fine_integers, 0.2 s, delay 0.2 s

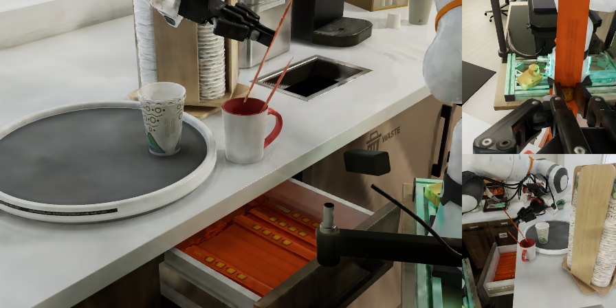R 382 -123 249, -92 7 -37, 7 100 0, 20. Camera 177 1014 613, 21 -86 -46, -97 -23 0
38160,-12281,24945,-748,-19533,-467,1992

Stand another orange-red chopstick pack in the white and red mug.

39532,-12553,16238,-729,-19521,-468,20
